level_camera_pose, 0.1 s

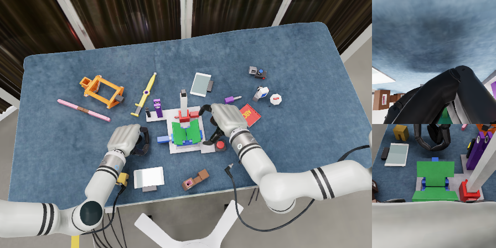R 54 675 243, -75 65 -10, -13 1 99, 85, tips -24 79 127, -34 149 136, -30 86 77, -42 86 60, -61 81 54. L -121 741 213, 69 72 0, 0 0 100, 0, tips 6 96 101, 31 103 134, 31 83 84, 45 84 67, 61 81 58. Camera 760, 0 93 36, 100 0 0
R513669311425565490487501599085t500500500i500500500m500500500r500500500l500500500 L470685303569572500500500600000t500500500i500500500m500500500r500500500l500500500

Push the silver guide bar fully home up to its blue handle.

R513669311425565490487501599091 L471686304570571506493499600000
